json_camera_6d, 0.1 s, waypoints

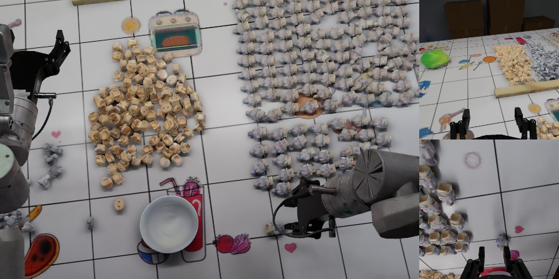R 134 119 828, -31 29 90, -4 95 -32, 29. L -274 -157 816, -2 -82 58, 100 1 4, 70. Camera 874, 0 -31 -95
{"right": {"position": [0.134, 0.119, 0.828], "rotation": [0.948, 0.142, 0.283, -0.045, 0.945, -0.323], "gripper": 0.029}, "left": {"position": [-0.274, -0.157, 0.816], "rotation": [0.033, -0.576, -0.817, 0.999, 0.007, 0.036], "gripper": 0.070}}

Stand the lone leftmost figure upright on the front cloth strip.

{"right": {"position": [0.120, 0.130, 0.832], "rotation": [0.945, 0.111, 0.308, -0.009, 0.949, -0.315], "gripper": 0.028}, "left": {"position": [-0.274, -0.157, 0.816], "rotation": [0.033, -0.576, -0.817, 0.999, 0.007, 0.036], "gripper": 0.070}}
